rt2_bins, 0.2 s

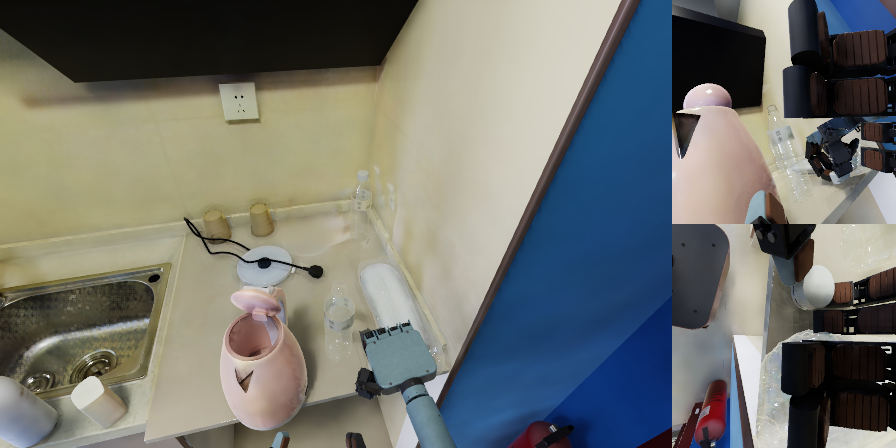R 396 -81 19, 1 0 -100, -98 18 -1, 21, tips -71 -78 103, -77 -117 114, -48 -112 104, -14 -81 61, 6 -92 53. L 240 44 93, 97 7 24, 3 -99 17, 96, tips -76 62 115, -97 170 112, -73 183 109, -12 82 60, 8 92 53. Base. Camera 57 1 685, 78 0 -63, 0 -100 0

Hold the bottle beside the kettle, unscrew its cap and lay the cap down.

0 128 128 124 128 129 128 220 128 128 128 128 128 128 128 128 128 128 128 128 128 128 128 128 128 128 128 128 128 81 128 128 128 128 128 128 128 128 128 128 128 128 128 128 128 128 128 128
